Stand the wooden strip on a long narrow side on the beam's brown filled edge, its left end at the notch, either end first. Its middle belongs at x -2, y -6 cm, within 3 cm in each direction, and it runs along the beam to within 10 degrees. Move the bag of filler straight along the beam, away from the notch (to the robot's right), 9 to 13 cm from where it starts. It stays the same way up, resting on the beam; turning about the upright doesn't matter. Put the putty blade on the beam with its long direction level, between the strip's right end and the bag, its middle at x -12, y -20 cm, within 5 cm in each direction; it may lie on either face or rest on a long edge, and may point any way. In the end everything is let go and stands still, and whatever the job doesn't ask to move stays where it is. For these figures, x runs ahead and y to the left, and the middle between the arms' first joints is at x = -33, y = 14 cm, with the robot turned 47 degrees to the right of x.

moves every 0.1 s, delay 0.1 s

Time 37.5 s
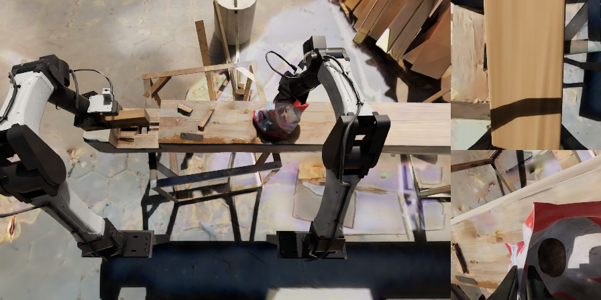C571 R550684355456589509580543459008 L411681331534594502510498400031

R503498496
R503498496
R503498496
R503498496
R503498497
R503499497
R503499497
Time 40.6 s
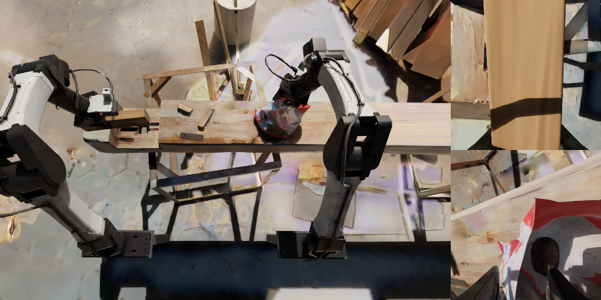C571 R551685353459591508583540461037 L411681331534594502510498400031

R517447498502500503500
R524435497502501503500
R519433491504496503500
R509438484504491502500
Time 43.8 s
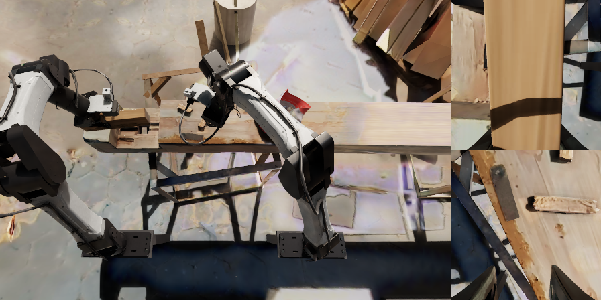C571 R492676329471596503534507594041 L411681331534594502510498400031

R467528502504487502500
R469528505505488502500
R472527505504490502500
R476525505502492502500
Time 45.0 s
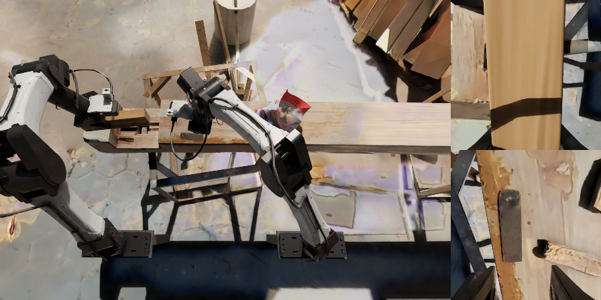C571 R481689330473596506512498599041 L411681331534594502510498400031

R487515500498499503500
R488512500498500503500
R490512500497500503500
R490512499497500503500
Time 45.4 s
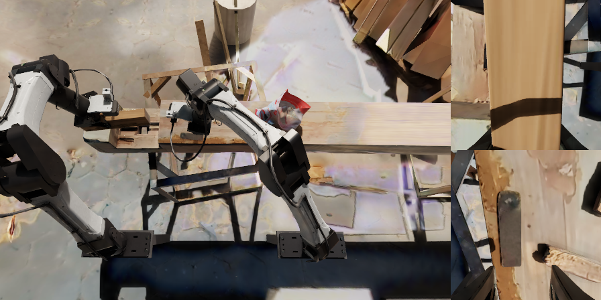C571 R481689330473596506511497599041 L411681331534594502510498400031

R490513499497500503500
R490512499497500503500
R490512499497500503500
R490513499497500503500
R490512499497501503500
R490513499497501503500
R491513498496501503500
R491513498496501502500
R491513498496501502500
R491513498496501502500
R491513498496501502500
R491513498496501502500
R491513498496501502500
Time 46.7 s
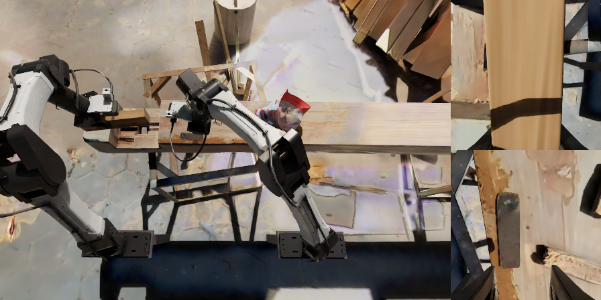C571 R480690330473596506511497599041 L411681331534594502510498400031

R492510498497501503500
R492504498497501503500
R493498499499501503500
R495498500499501503500
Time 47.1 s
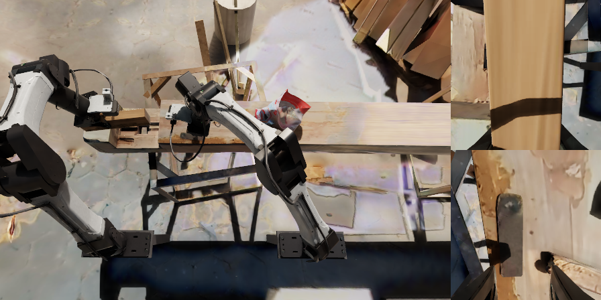C571 R479693330473596504511499599041 L411681331534594502510498400031

R496499499
R496499499
R496499499
R490505497
R484512495
R480519493
R481521494498502501500
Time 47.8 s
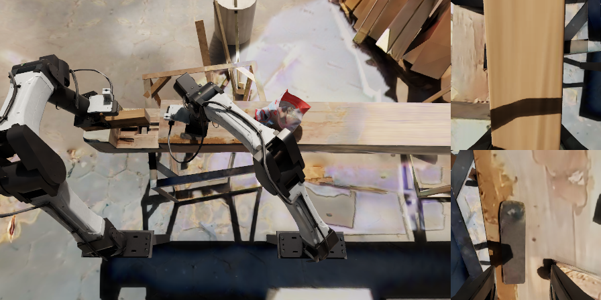C571 R476696328473596504510499599041 L411681331534594502510498400031

R486515497499503501500
R492512501499503502500
R495507504501503502500
R496505504501502502500
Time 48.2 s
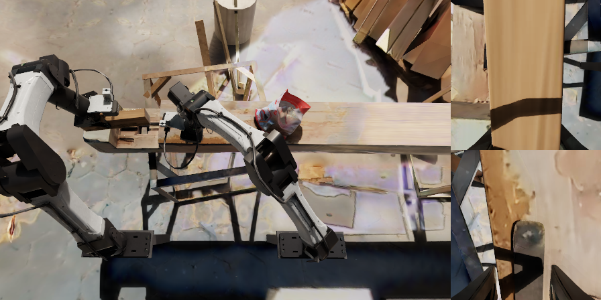C571 R473700327473596503511500599041 L411681331534594502510498400031

R498508502
R500512501
R501513500
R502515499
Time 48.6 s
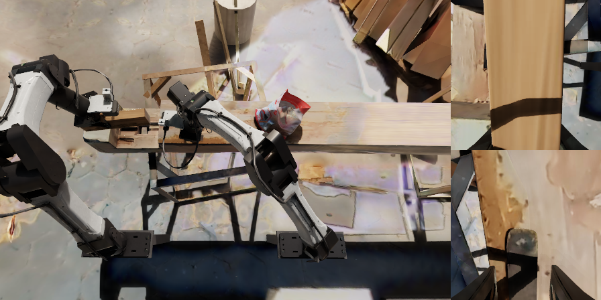C571 R472701328471596504511499599041 L411681331534594502510498400031

R502516499
R502515499
R501512500
R501509500
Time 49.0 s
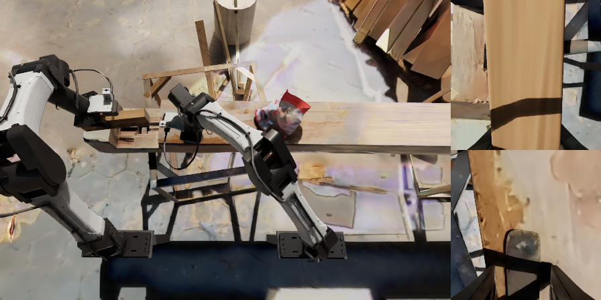C571 R472703328472596504511499599041 L411681331534594502510498400031

R502509499
R502509499
R502509499
R502509499
R502509499
R502509499
R502509499
R503509499
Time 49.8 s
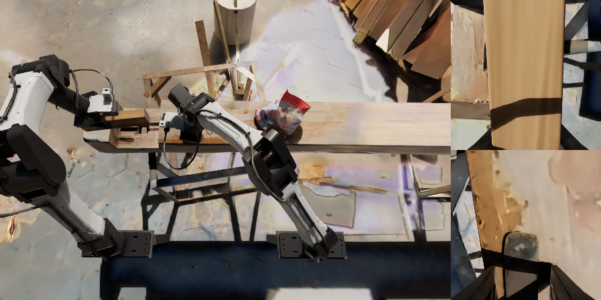C571 R472703328471596504511499599041 L411681331534594502510498400031

R503510498
R503512498
R504512497
R505512497
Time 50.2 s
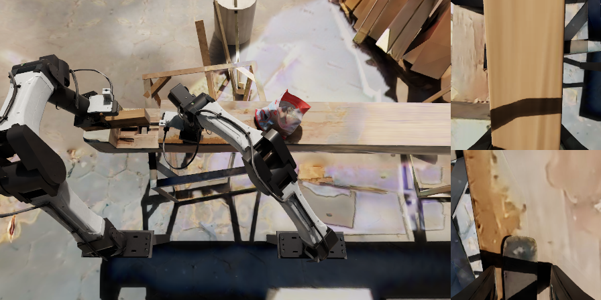C571 R471703328470595504512499599041 L411681331534594502510498400031

R506512497
R506512497498501497500
R506512497498501497500
R506512497498501497500
R506512497499500497500
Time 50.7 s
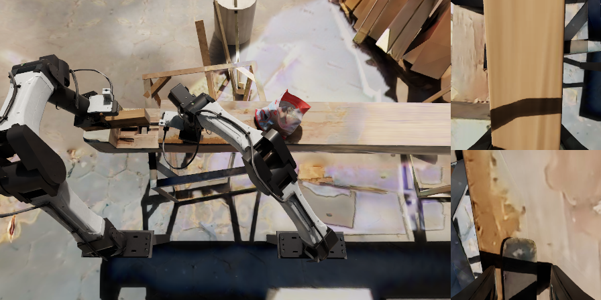C571 R471703328469595504512499599041 L411681331534594502510498400031

R506512497499500497500
R506512497498500497476
R507512497499500497476
R507512498499500496487
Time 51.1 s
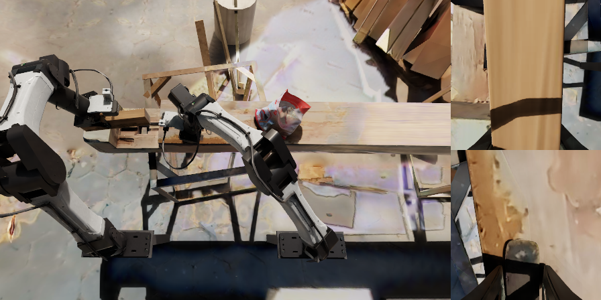C571 R471703328468595503512500599023 L411681331534594502510498400031

R508512498499500496495
R508512498499500496495
R508512498499500496495
R508512498499500496505
R508512498499500496500
R508512498499500496500
R508512498499501496500
R508512498499501496500
R508512499499500496500
R508512499499500496500
R508512499500500496500
R507498499500500496500
R507485499499500496500
R510466500499501496500
R513447503500502497500
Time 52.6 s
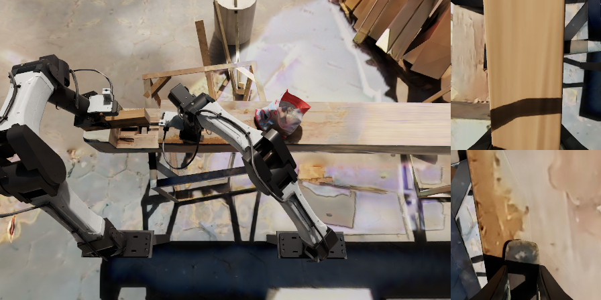C571 R472702327471596502512502599023 L411681331534594502510498400031

R525449506501505499500
R538460507501507499500
R549469508501509499500
R551468513503510501500
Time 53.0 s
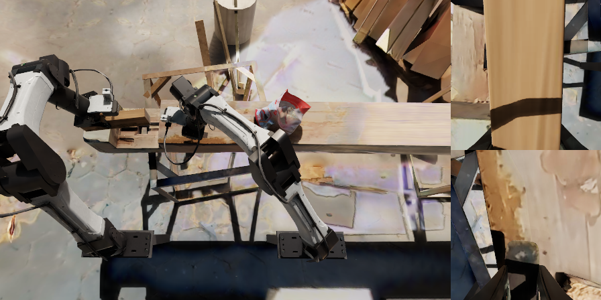C571 R480696328474597500517504598023 L411681331534594502510498400031

R546467516505510503500
R541467517507509505500
R539470517507509505500
R540472516507509505500
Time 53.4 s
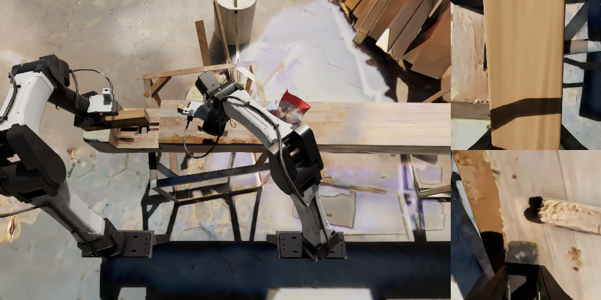C571 R496695331476597502528505596023 L411681331534594502510498400031

R539473517507509504500
R537481516507508504500
R533489515507506504500
R523491511507504504500
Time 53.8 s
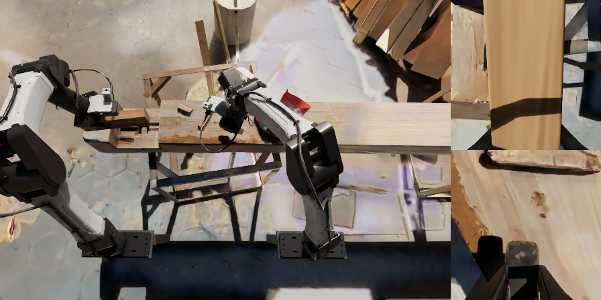C571 R510696334476597505539505592023 L411681331534594502510498400031

R510495510507501504500
R500495510508499504500
R495495509508498504500
R495496508507498504500
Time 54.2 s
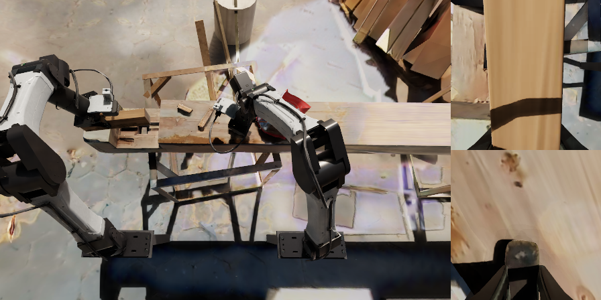C571 R514702335476597507542504591023 L411681331534594502510498400031

R496496507506498503500
R496494506505498503500
R497495505504498502500
R498498504503498502500
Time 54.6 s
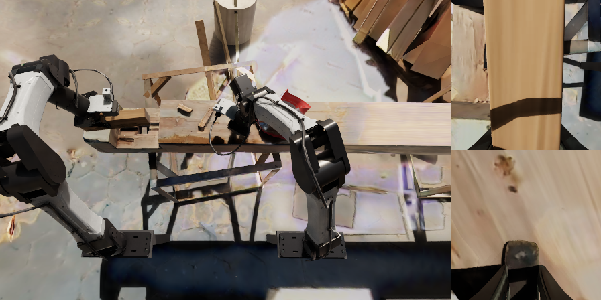C571 R514703336474596510542502591023 L411681331534594502510498400031

R498499502503498502500
R499502501502498501500
R500504500
R501505499
